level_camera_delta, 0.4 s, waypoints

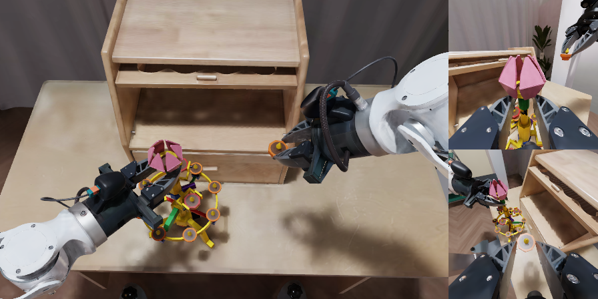R 95 495 301, -59 77 26, 41 1 91, 34. L -100 558 301, 69 18 70, 72 0 -70, 30. Camera 861, 0 85 52, 100 0 0

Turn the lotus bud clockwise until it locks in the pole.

R500500500500500500466 L500499499501500500470
